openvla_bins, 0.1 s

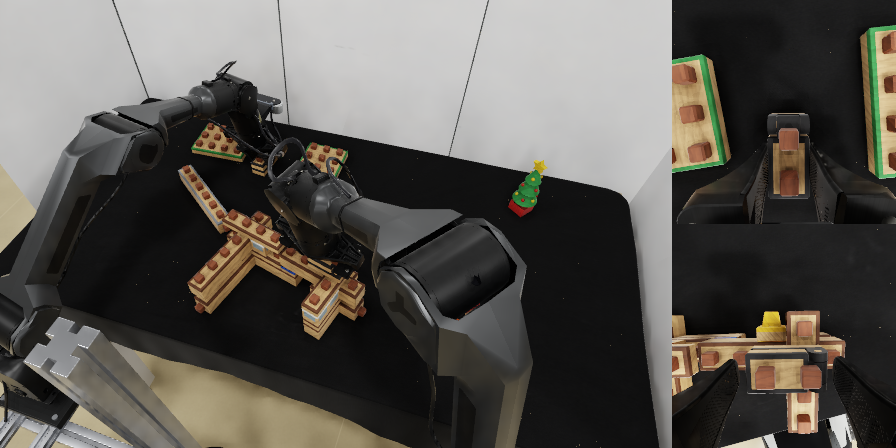R -15 56 744, 14 45 88, 84 42 -35, 79. L -165 -149 1040, 10 44 89, 91 32 -25, 31. Camera 736, 0 -63 -77

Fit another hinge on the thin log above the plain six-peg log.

128 128 128 128 128 128 201 128 128 128 128 127 129 0
